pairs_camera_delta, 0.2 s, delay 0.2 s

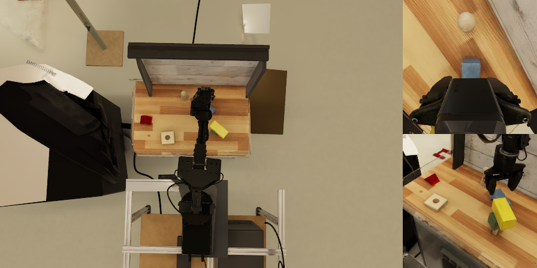R 11 -93 1244, -1 10 100, 56 -83 8, 46. Camera 1287, 0 -11 -99

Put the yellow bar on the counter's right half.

position x=+17 y=+27 z=-59 rotation rx=-0.4 ry=+0.1 rz=+2.6 grip=+1
